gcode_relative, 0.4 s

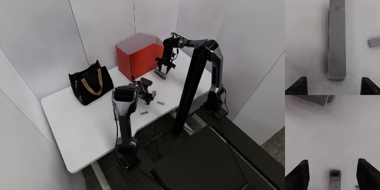R 356 -191 125, -3 13 -99, -92 -40 -2, 49. L 261 22 78, 17 -41 -89, -92 -40 1, 52. Camera -331 437 992, 53 -35 -78, -55 -84 0

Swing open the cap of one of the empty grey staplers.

T1 G91 G1 X0.0 Y0.0 Z0.0 A0.0 B0.0 C0.0 S49.0
T2 G91 G1 X-0.5 Y-3.7 Z0.9 A0.0 B0.0 C0.0 S52.1
